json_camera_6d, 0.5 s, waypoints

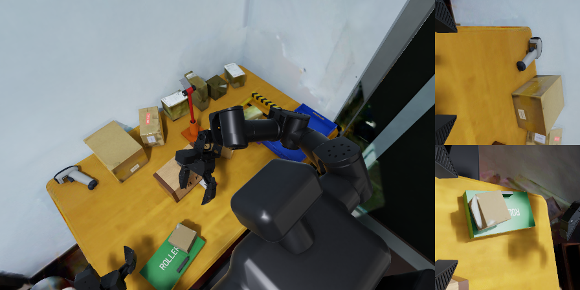R -91 199 877, -25 91 32, -72 -40 57, 108. L -359 361 795, -39 -26 88, 88 -39 27, 108. Camera 1002, 0 -56 -83
{"right": {"position": [-0.091, 0.199, 0.877], "rotation": [-0.645, 0.094, -0.758, -0.723, -0.395, 0.567], "gripper": 0.108}, "left": {"position": [-0.359, 0.361, 0.795], "rotation": [-0.270, -0.884, -0.383, 0.882, -0.386, 0.270], "gripper": 0.108}}

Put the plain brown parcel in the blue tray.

{"right": {"position": [-0.126, 0.317, 0.854], "rotation": [-0.423, 0.499, -0.757, -0.894, -0.365, 0.259], "gripper": 0.108}, "left": {"position": [-0.359, 0.361, 0.795], "rotation": [-0.270, -0.884, -0.383, 0.882, -0.386, 0.270], "gripper": 0.108}}
